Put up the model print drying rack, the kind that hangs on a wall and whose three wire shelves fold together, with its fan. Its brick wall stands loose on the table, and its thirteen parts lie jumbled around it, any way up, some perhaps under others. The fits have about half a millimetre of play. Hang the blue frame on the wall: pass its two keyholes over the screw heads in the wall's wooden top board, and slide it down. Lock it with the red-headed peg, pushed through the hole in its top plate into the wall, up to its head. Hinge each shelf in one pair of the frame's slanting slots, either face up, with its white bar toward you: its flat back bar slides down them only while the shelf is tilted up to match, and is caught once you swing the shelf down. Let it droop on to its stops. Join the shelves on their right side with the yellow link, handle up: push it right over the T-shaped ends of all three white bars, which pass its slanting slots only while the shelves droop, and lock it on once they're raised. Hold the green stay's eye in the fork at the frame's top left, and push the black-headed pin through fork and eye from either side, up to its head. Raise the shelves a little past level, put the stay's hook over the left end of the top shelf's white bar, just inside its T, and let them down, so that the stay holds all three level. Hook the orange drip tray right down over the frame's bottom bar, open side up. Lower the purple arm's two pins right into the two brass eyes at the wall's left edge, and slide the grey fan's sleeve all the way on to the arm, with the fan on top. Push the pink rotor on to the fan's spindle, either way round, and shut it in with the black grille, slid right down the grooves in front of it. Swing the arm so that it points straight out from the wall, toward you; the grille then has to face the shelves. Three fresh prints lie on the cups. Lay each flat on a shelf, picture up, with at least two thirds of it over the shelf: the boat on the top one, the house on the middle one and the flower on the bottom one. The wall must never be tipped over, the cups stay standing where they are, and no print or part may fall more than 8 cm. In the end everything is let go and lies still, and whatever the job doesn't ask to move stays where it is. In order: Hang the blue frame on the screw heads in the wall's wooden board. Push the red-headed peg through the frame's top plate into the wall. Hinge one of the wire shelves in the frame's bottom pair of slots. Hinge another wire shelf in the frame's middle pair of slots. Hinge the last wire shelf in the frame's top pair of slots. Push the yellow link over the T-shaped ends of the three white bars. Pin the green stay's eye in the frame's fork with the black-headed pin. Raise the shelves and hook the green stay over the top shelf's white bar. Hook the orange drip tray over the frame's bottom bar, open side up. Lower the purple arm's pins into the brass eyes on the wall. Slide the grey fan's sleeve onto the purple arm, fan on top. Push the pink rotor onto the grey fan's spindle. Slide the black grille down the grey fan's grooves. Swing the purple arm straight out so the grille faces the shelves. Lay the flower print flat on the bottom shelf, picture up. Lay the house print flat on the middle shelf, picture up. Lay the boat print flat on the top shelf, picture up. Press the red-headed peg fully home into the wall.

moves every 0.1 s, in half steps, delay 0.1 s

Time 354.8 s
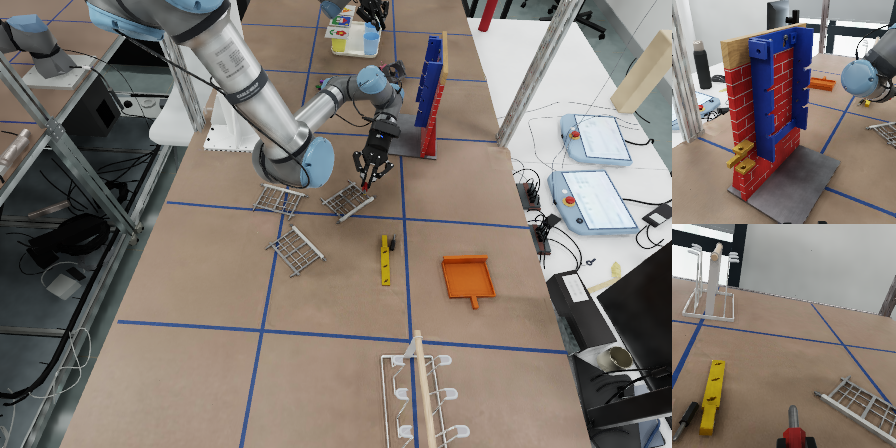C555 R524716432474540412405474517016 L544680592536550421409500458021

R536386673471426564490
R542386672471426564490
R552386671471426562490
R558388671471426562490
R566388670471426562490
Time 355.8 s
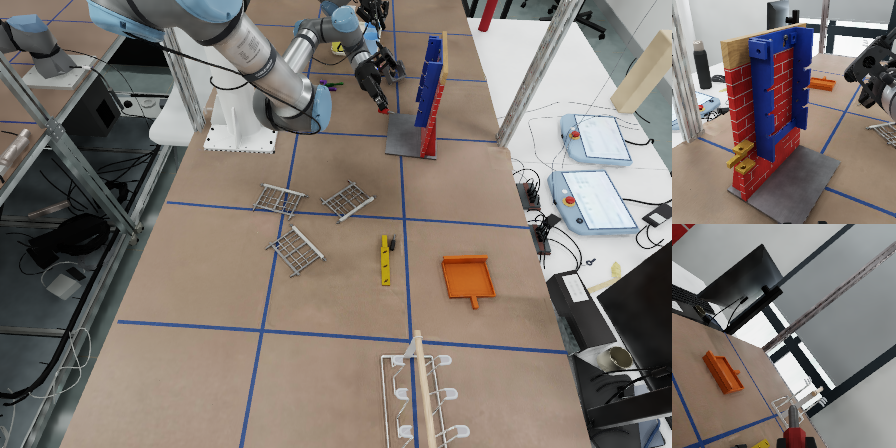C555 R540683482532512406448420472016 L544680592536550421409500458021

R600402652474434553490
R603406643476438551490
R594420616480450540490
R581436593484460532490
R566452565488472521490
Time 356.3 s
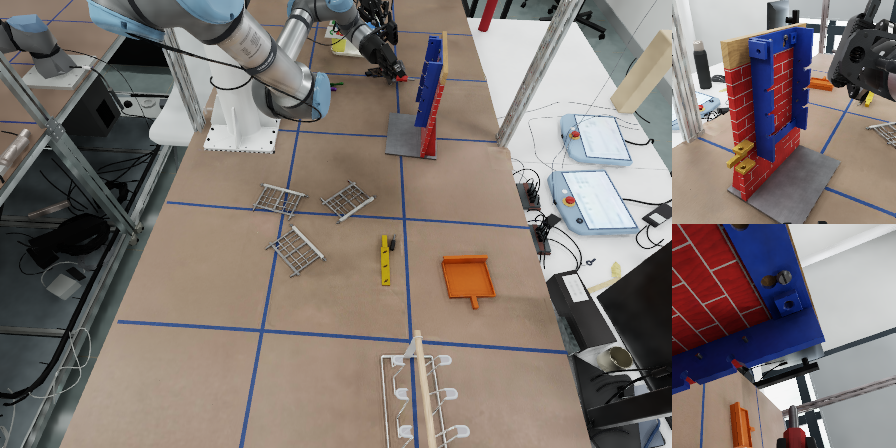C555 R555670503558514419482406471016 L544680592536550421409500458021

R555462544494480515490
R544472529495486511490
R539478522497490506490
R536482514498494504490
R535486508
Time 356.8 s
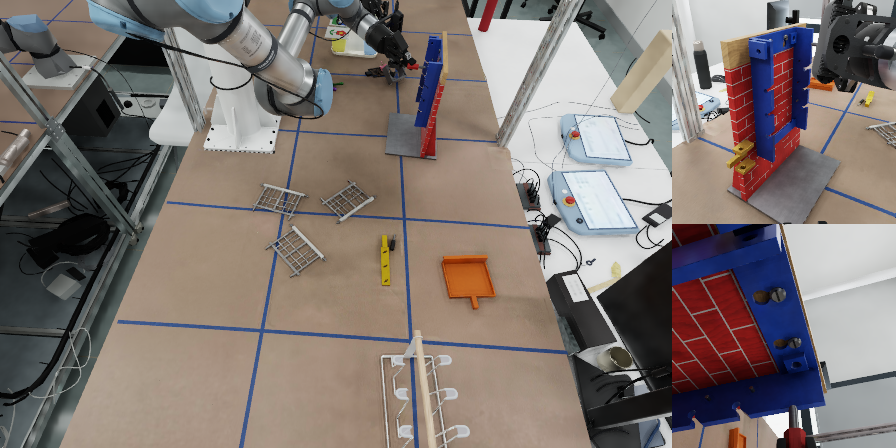C555 R562665510565515425493404474016 L544680592536550421409500458021

R535490504
R536492500
R532492498
R528492499
R522494499
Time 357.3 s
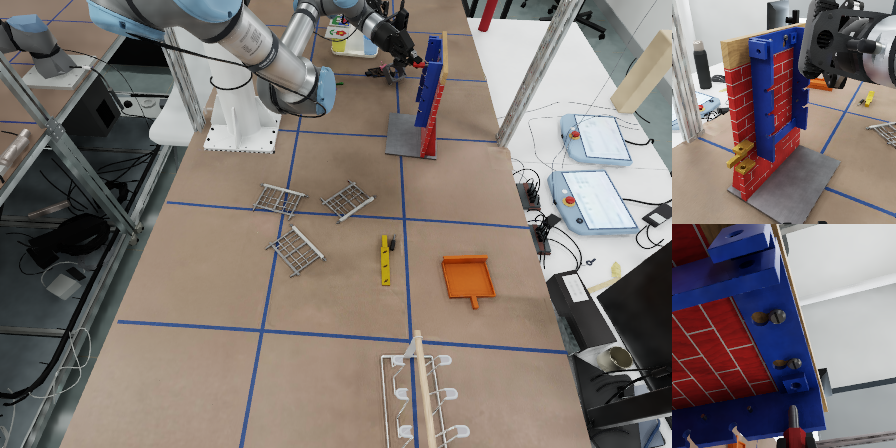C555 R567665510565516426495403474016 L544680592536550421409500458021

R518494500
R514494500
R510494501
R508494501
R506494501
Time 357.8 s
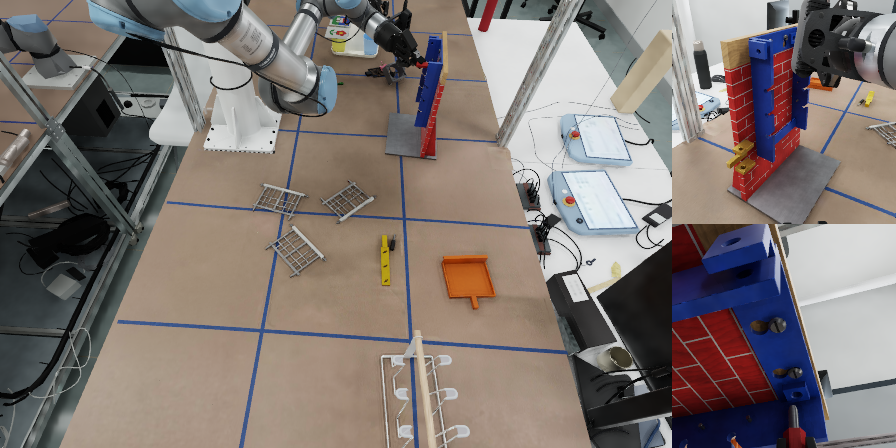C555 R569665510565516426495403474016 L544680592536550421409500458021

R504494502
R504494500
R502496500
hold
hold
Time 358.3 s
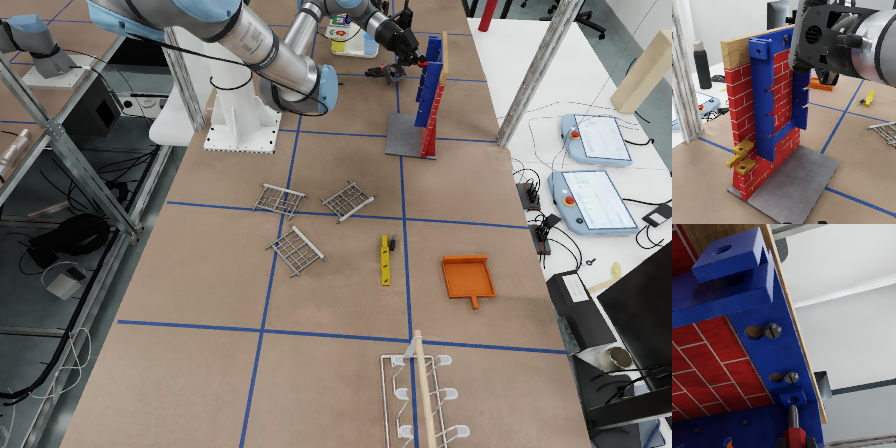C555 R570664510565516426494404474016 L544680592536550421409500458021

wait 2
R500502500
R502500500500498498490
hold
R504500500
R506504497
R506506495
R507504495
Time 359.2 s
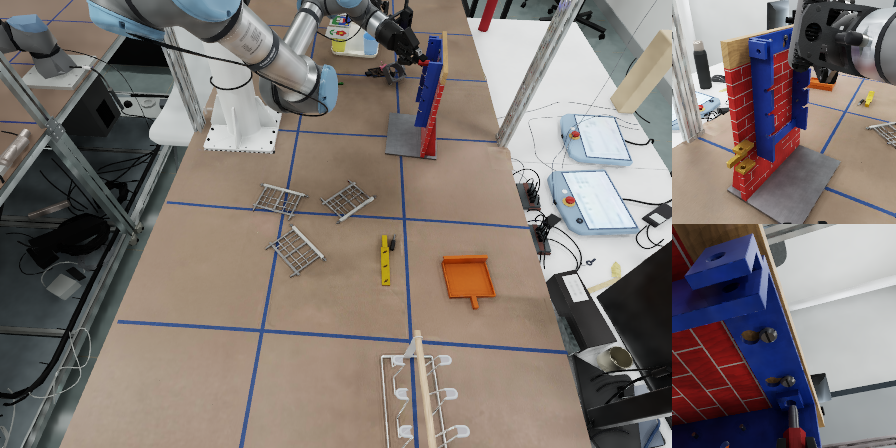C555 R570663511566515427494404474016 L544680592536550421409500458021

R509504495
R509504495
R509506495
R509506495
R509504495
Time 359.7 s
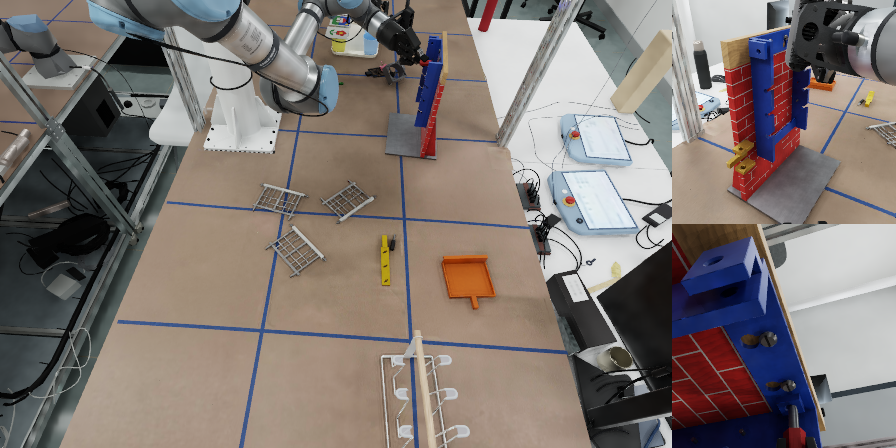C555 R571663510566515427493404474016 L544680592536550421409500458021

R509504495
R500500500
R500500500
hold
hold
hold
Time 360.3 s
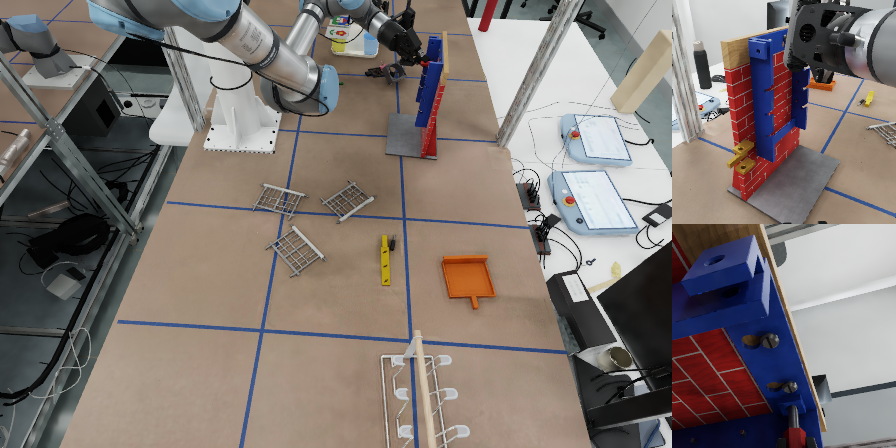C555 R572663510566515427494404474016 L544680592536550421409500458021

hold
R498502500
R496502500
R496502498
R498502498
R500502498
R504502498
R506502497
R508502497
R508502497
R509502495
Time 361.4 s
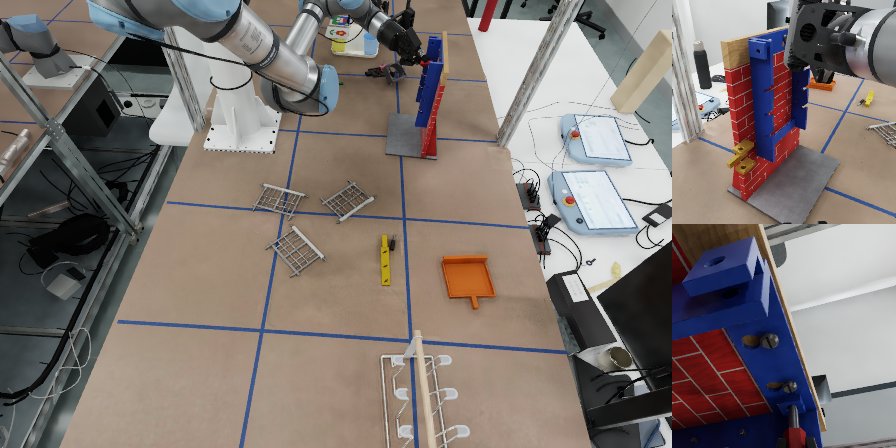C555 R572663510566515427494404474016 L544680592536550421409500458021

R509502495
R500500500
R500500500
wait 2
R498500500
R496500498
R496500498
R498500498
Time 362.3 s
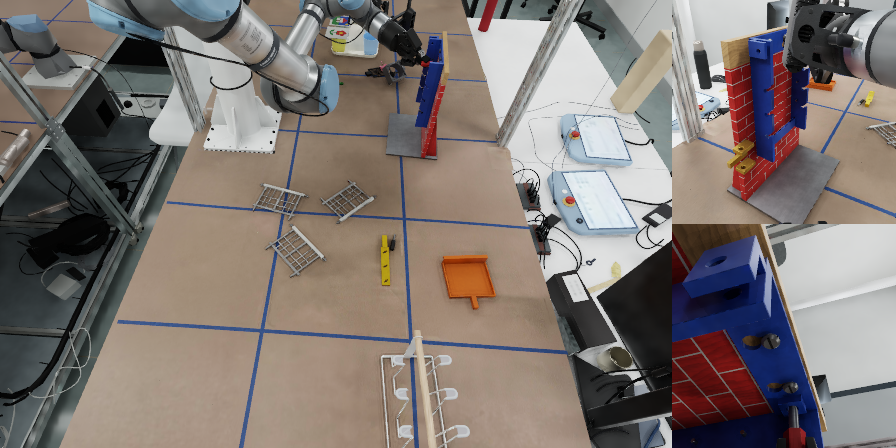C555 R572664510566515427493404474016 L544680592536550421409500458021

R500502498
R504502498
R506502497
R508502497
R509502495
R511502495
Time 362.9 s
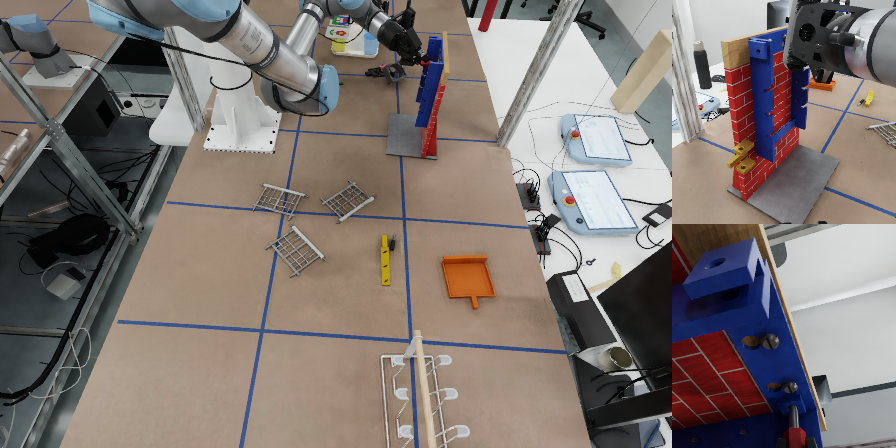C555 R572663510566515427494404474016 L544680592536550421409500458021

R500500500
R500500500
hold
hold
hold
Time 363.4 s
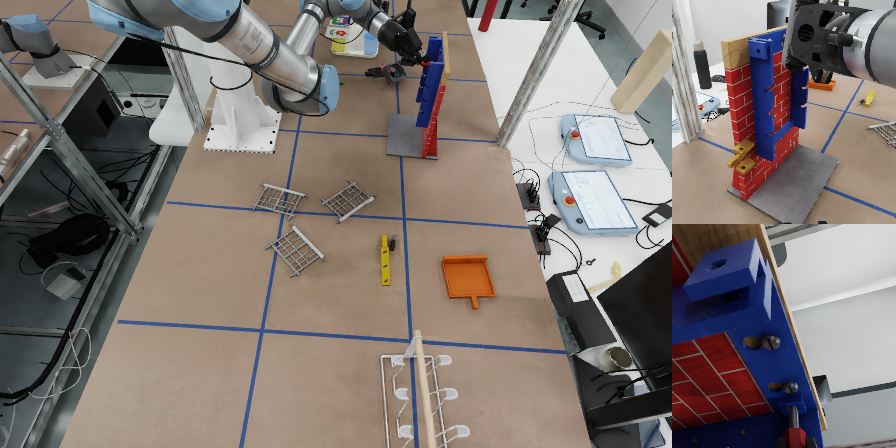C555 R572664510566515427494404474016 L544680592536550421409500458021

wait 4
R498500500500498500490
R494500499
R492500497500494500490
R489502495500494500490
R489504493500494500490
R489504493
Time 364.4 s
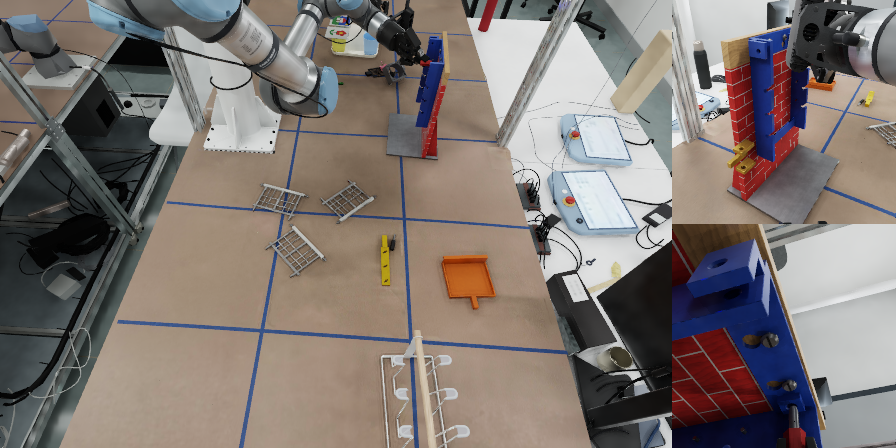C555 R571663511568515428494404474016 L544680592536550421409500458021

R491504495
R495504494
R498502496
R500502496
R500502496
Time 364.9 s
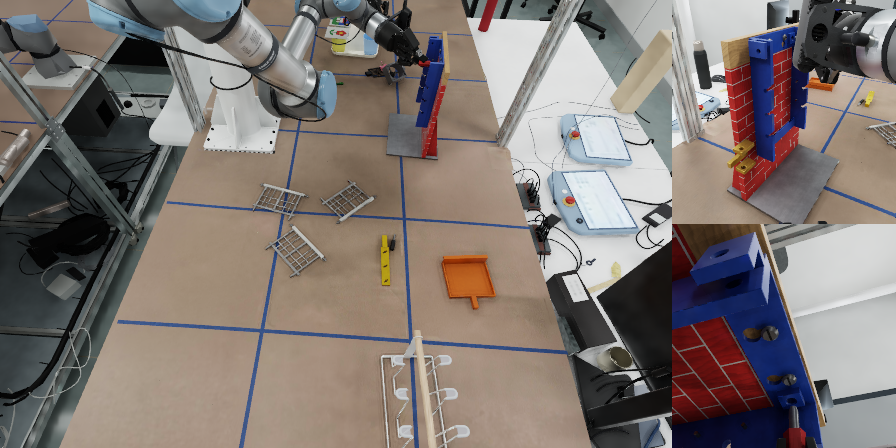C555 R570663510569515429494404474016 L544680592536550421409500458021

R500502496
R500502496
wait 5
R502500502
R504500502
R504500502
R506500499
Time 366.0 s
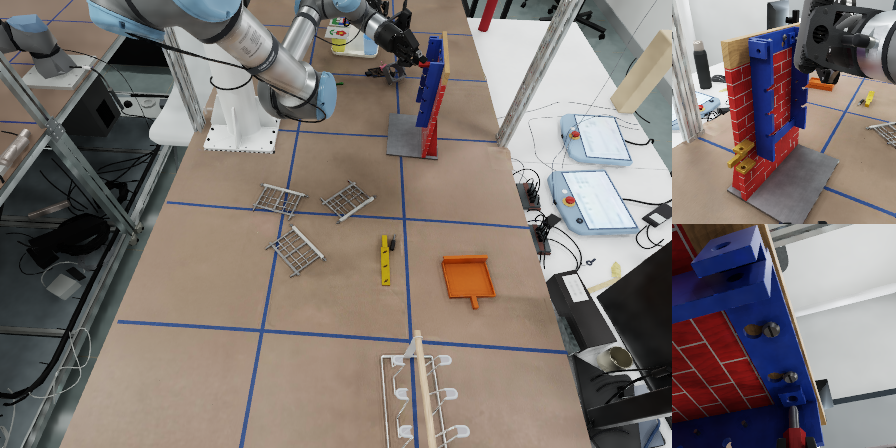C555 R570664510569515429494404474016 L544680592536550421409500458021

R508500499
R508498499
R510498499
R510498499
R510496499
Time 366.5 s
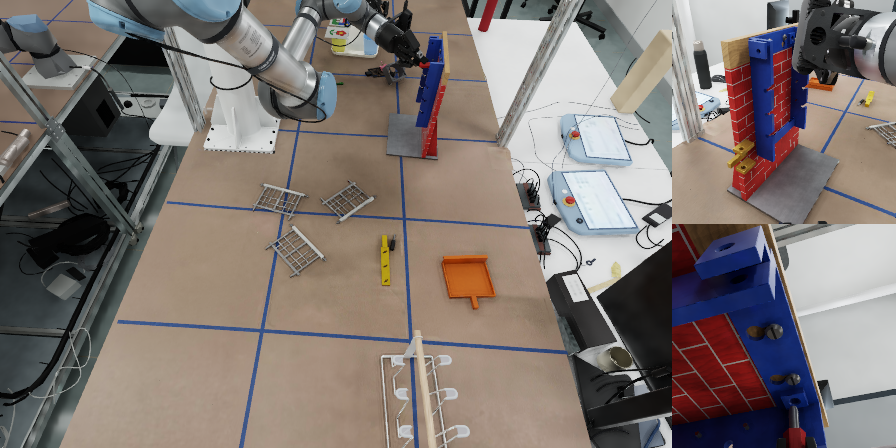C555 R571664510569515429494404474016 L544680592536550421409500458021

R510496499
R510496499
R510496501
R510496501
R510496501
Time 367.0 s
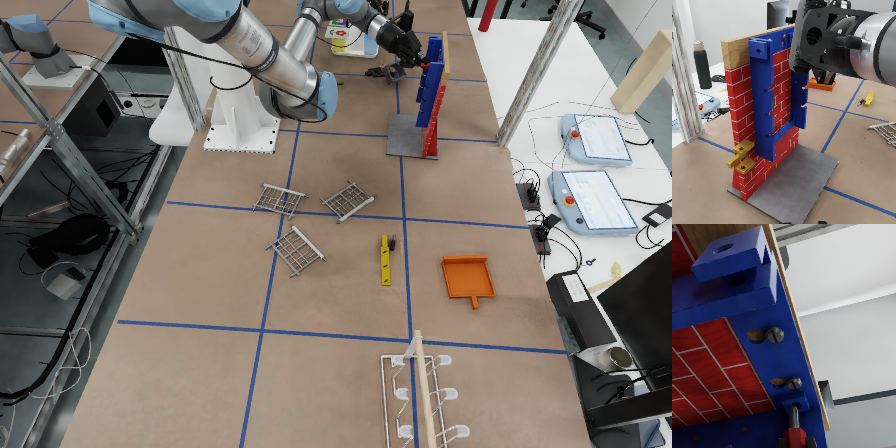C555 R572664509569515429495404474016 L544680592536550421409500458021

R512496501
R500500500
R500500500
R496498500
R496498500
R494496503
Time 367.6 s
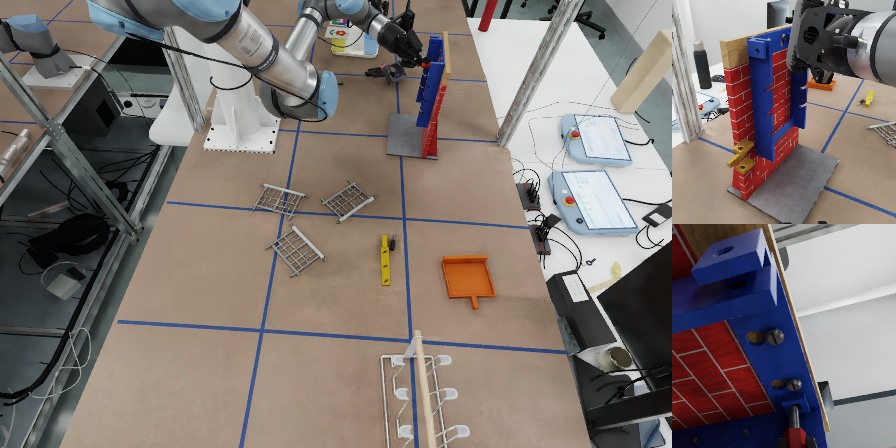C555 R573664509569515429494404474016 L544680592536550421409500458021

R494496503
R494498503
R494498503
R496498502
hold
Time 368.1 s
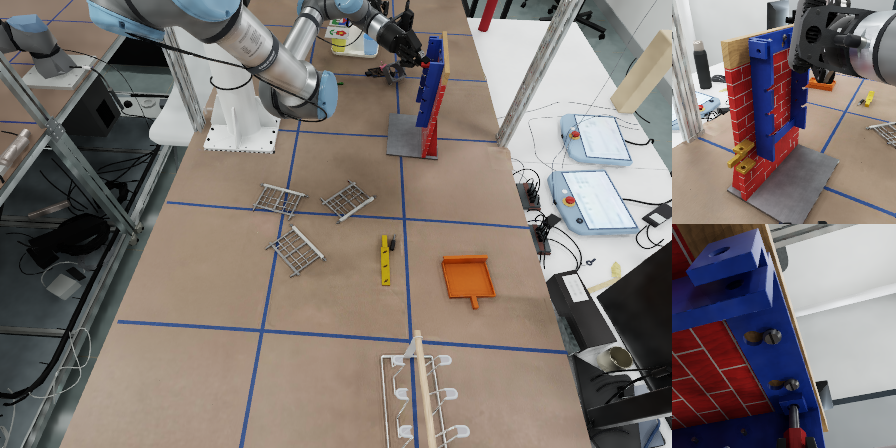C555 R572664509569515429494404474016 L544680592536550421409500458021

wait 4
R498498502
R498498502
R496498502
R500498502
R502498500
R506500499
R508500499
R510500499
R510500497
R512500497
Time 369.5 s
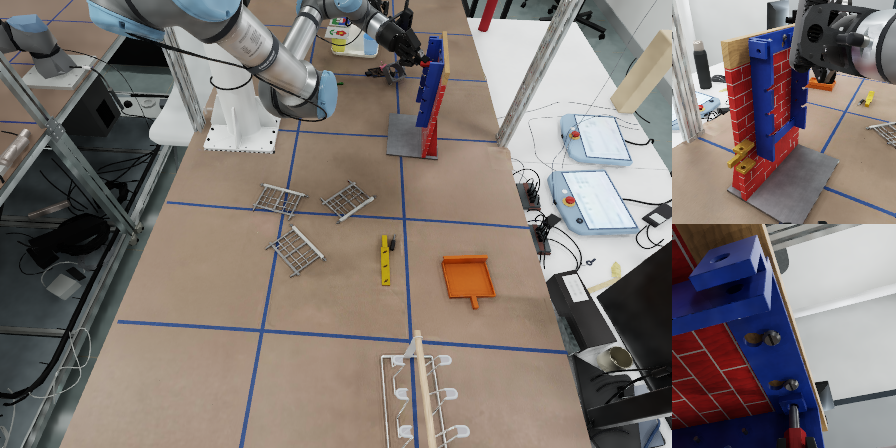C555 R572664510569515429494404474016 L544680592536550421409500458021

R509498495
R511498495
R512498497
R500500500
R500500500
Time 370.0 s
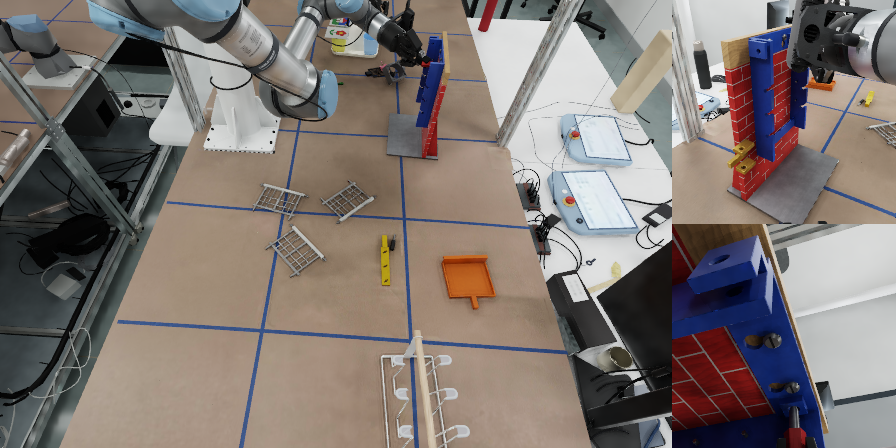C555 R573664510569515429495404474016 L544680592536550421409500458021

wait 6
R500500498
R498500498
R496500496
R498500496
R502502496
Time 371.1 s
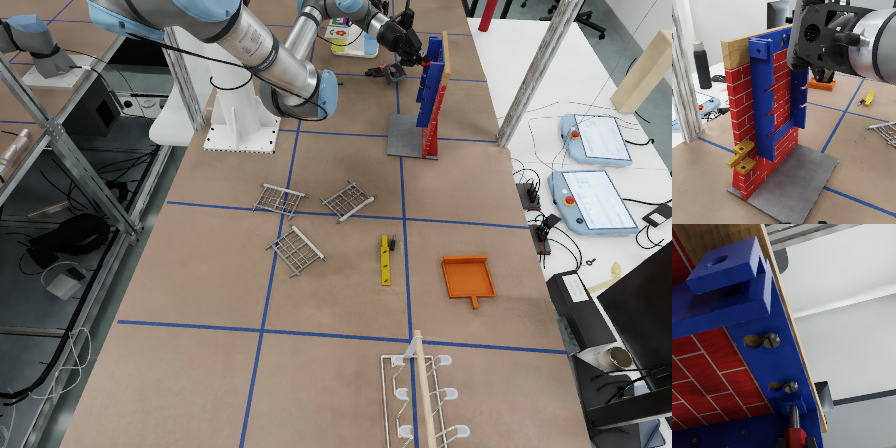C555 R572663510569515429494404474016 L544680592536550421409500458021

R504504496
R506504495
R507504495
R509504495
R511502493
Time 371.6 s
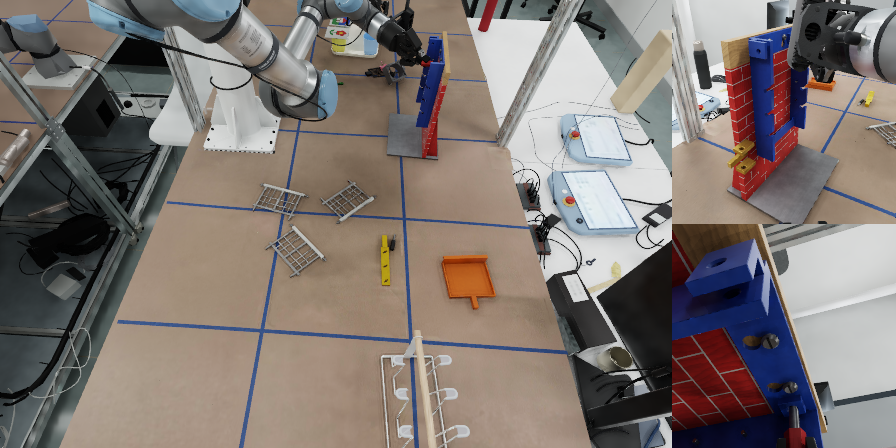C555 R572663510569515429494404473016 L544680592536550421409500458021

R511502493
R500500500
R500500500
R498500500
hold
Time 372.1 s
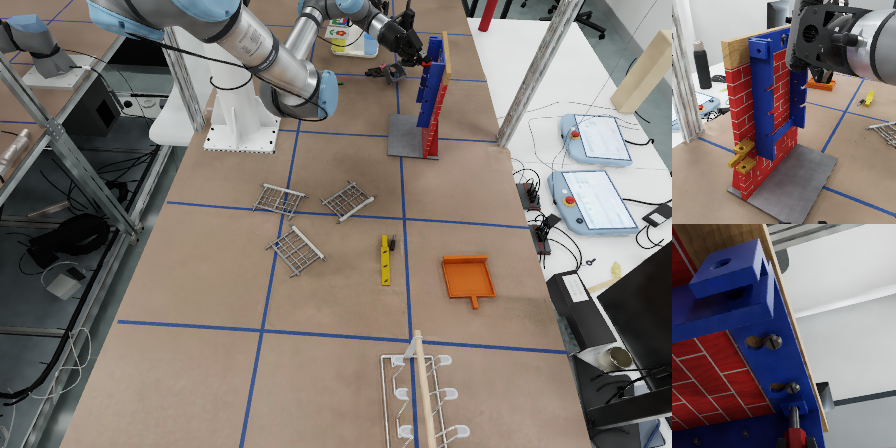C555 R573664510569515429494404474016 L544680592536550421409500458021

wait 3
R498500498
R496500496
R496500496
R496500496
R500500496
R502502496
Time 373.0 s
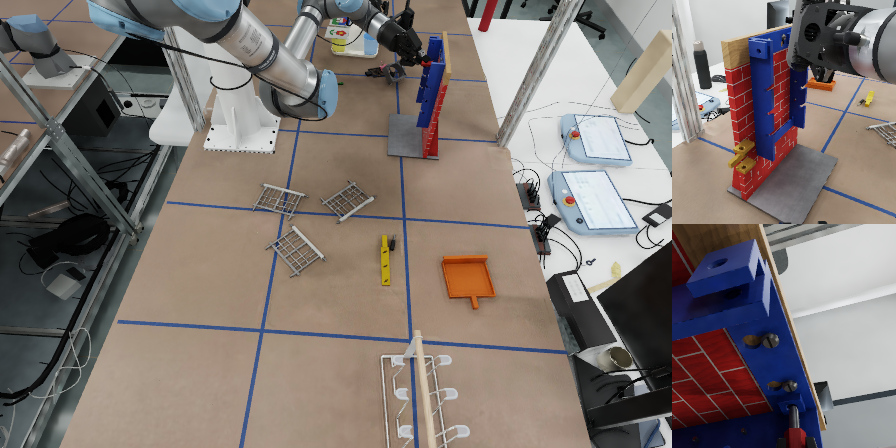C555 R572663510569515429494404474016 L544680592536550421409500458021

R506502495
R507502495
R508502497
R510500497
R511500495
R511500495
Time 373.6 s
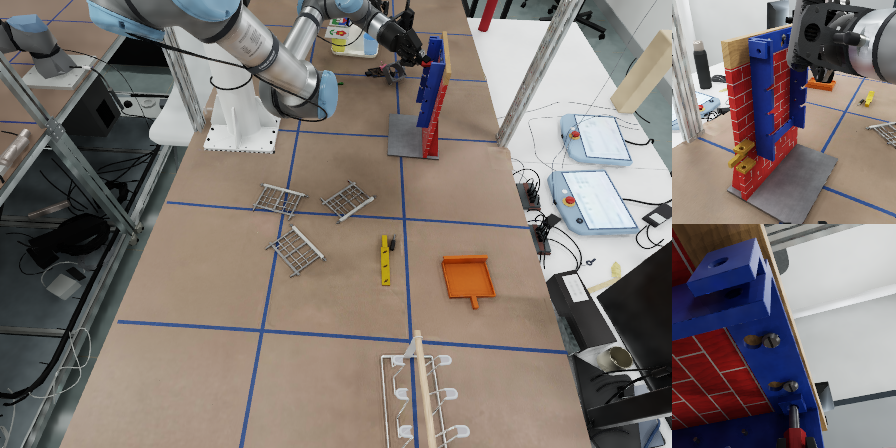C555 R573664510569515429494404474016 L544680592536550421409500458021

R511500495
R512500497
R514500496
R500500500
R500500500
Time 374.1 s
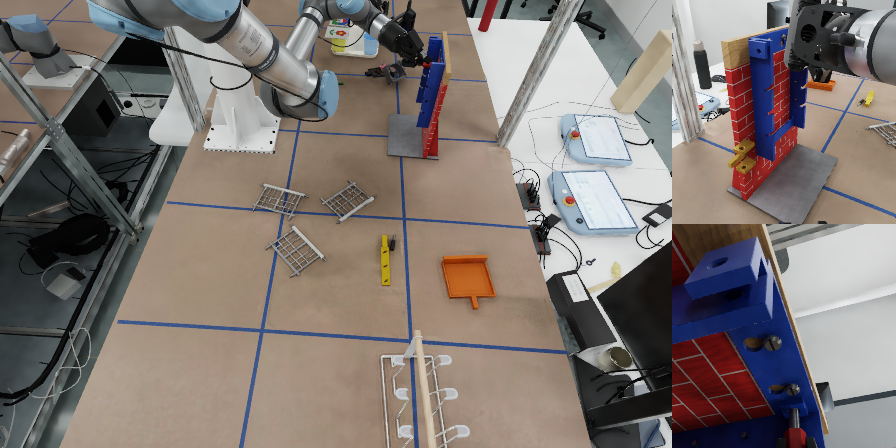C555 R574664509569515429494404474016 L544680592536550421409500458021

hold
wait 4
R498498500
hold
R496498500
R500498500
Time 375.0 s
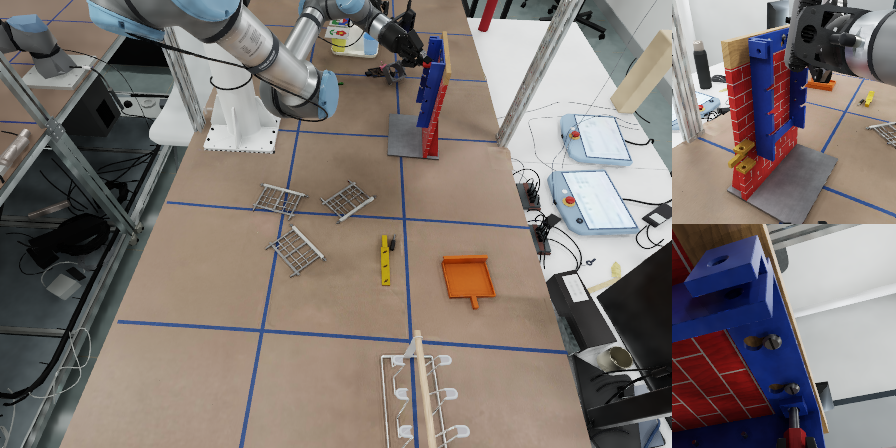C555 R573664509569515429494404474016 L544680592536550421409500458021

R502500500
R506500499
R508500499
R508500497
R510500497
R512498497
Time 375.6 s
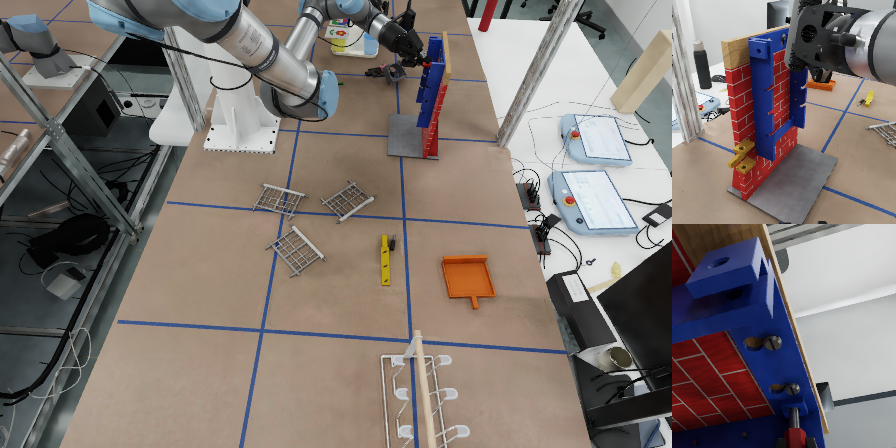C555 R573664509569515429494404474016 L544680592536550421409500458021

R500500500
R500500500
R498500500
R498500498
R496498498
R494498499
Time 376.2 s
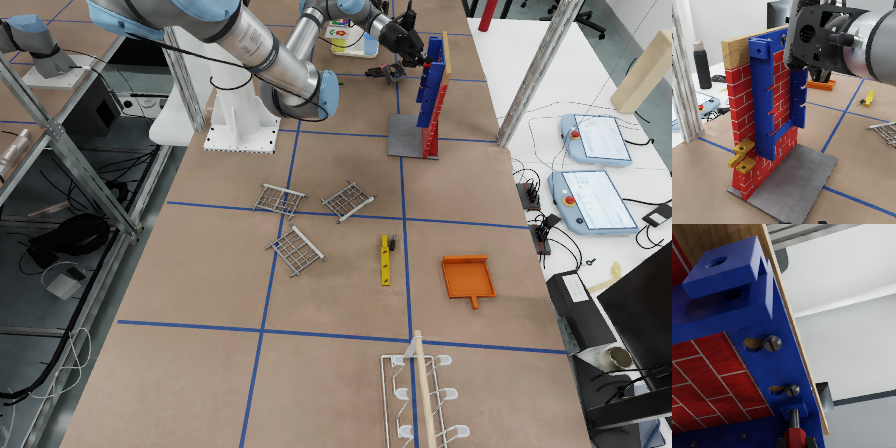C555 R574664509569515429494404474016 L544680592536550421409500458021

R494498499
R498500498
R502502498
R506502497
R508502497
R510502497
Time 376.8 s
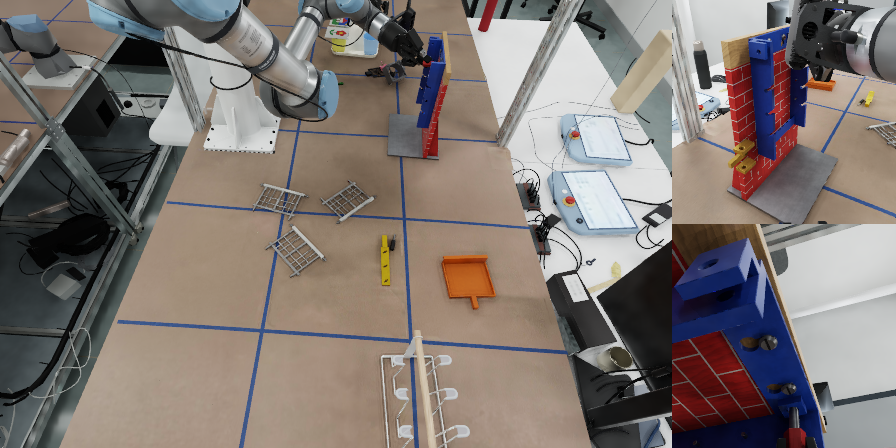C555 R573663509569515429494404474016 L544680592536550421409500458021

R509502495
R509502495
R500500500
R500500500
R498500498
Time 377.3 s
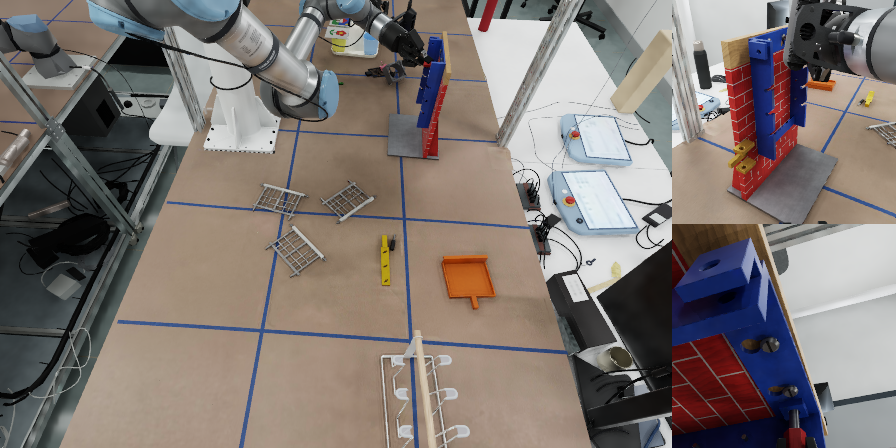C555 R574664509569515429494404474016 L544680592536550421409500458021

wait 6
R498502498
R496502498
R496502498
R500502500
R502500500
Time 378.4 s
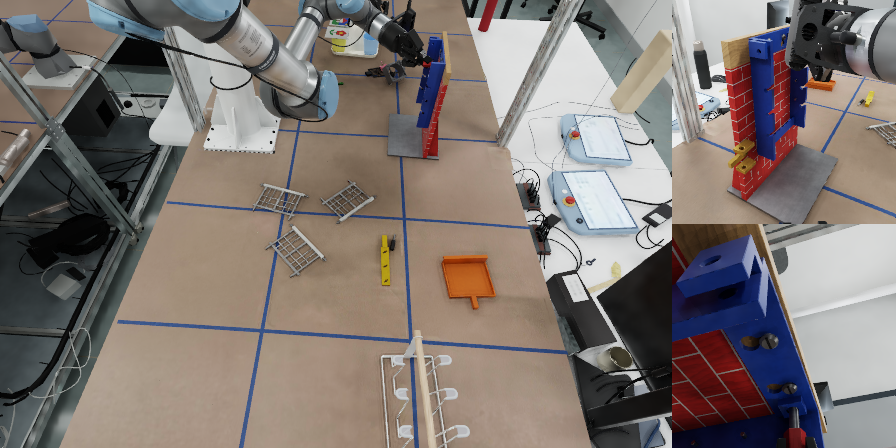C555 R573663509569515429494404474016 L544680592536550421409500458021

R506500499
R508500499
R508500499
R510500497
R510498497
R510498497
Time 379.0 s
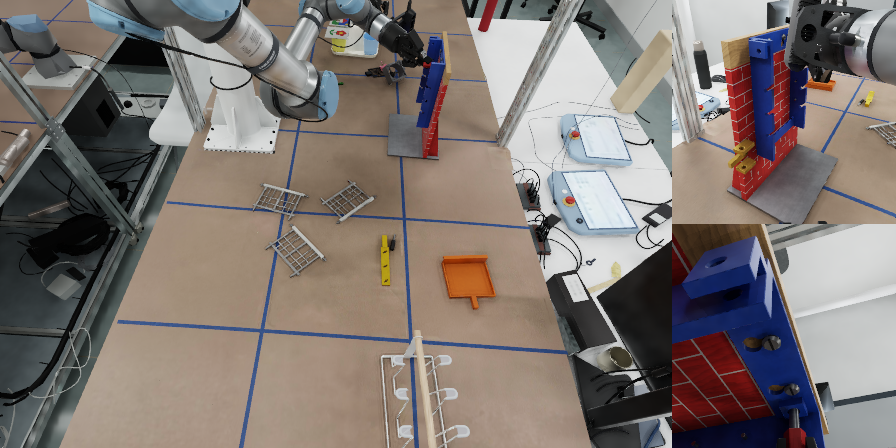C555 R574664509569515429494404474016 L544680592536550421409500458021

R512498497
R512498499
R512498499
R512498499
R500500500
